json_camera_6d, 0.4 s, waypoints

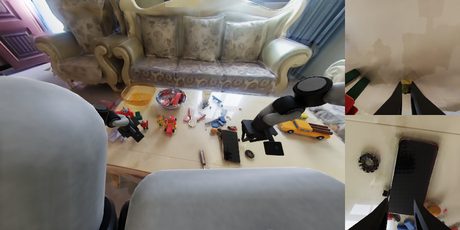R 322 106 470, -1 70 72, -100 -4 3, 29. L -206 107 617, 15 58 80, -68 65 -34, 9. Base. Camera 538, 0 -70 -72
{"right": {"position": [0.322, 0.106, 0.470], "rotation": [-0.046, 0.716, -0.696, -0.999, -0.040, 0.025], "gripper": 0.029}, "left": {"position": [-0.206, 0.107, 0.617], "rotation": [0.716, 0.494, -0.493, -0.681, 0.649, -0.340], "gripper": 0.009}, "base": [0.000, 0.000, 0.000]}

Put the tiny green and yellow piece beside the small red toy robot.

{"right": {"position": [0.322, 0.106, 0.470], "rotation": [-0.048, 0.717, -0.695, -0.999, -0.041, 0.026], "gripper": 0.030}, "left": {"position": [-0.206, 0.110, 0.622], "rotation": [0.716, 0.493, -0.494, -0.681, 0.649, -0.339], "gripper": 0.024}, "base": [0.000, 0.000, 0.000]}
